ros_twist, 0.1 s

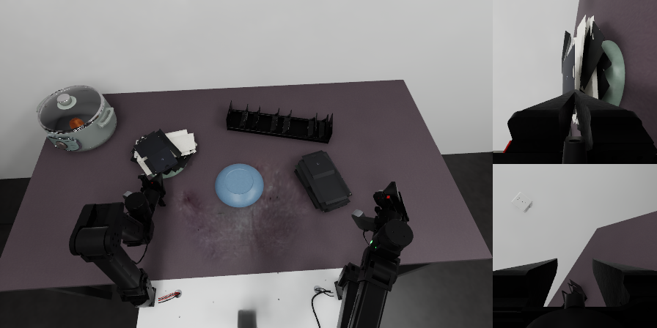R 224 -433 273, 88 -47 -6, -34 -55 -76, 44. L 398 303 94, 97 -13 -20, -22 -17 -96, 0. Camera -97 -3 986, 51 -1 -86, -3 -100 -1

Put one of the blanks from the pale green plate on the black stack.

right_twist: {linear: {x: 0.000, y: 0.000, z: 0.000}, angular: {x: 0.00, y: 0.00, z: 0.00}}
right_gripper: {position: 0.044}
left_twist: {linear: {x: 0.002, y: 0.001, z: 0.078}, angular: {x: 0.00, y: 0.00, z: 0.00}}
left_gripper: {position: 0.000}
